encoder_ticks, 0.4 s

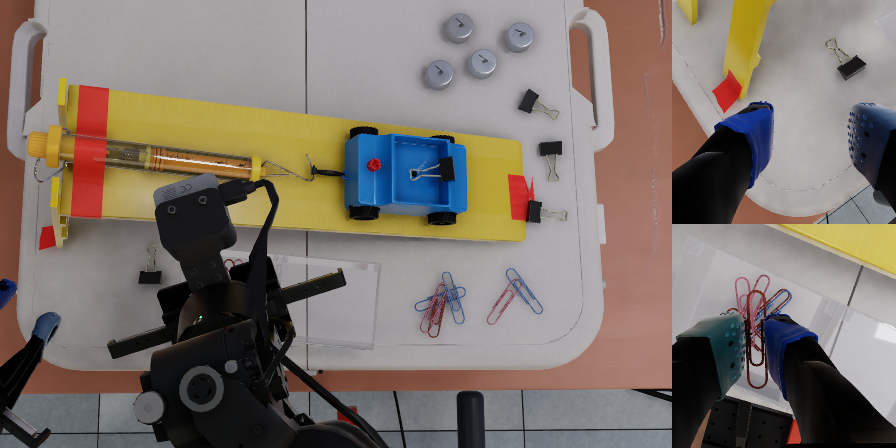R joints 12 -6 -45 78 2 -27 -56, 245 60 80, 36 12 -93, 31 -95 0, 9. L joints 19 -46 10 89 -27 -24 -1, 222 217 93, 61 -41 -68, -56 -83 0, 37. Camera 204 -35 638, 16 3 -99, 1 -100 -2
2181,1984,1534,2931,2068,1737,1415,9,2268,1529,2165,3065,1739,1777,2041,37

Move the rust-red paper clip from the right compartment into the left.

2210,1981,1495,2845,2136,1729,1487,7,2268,1529,2165,3065,1739,1777,2041,37
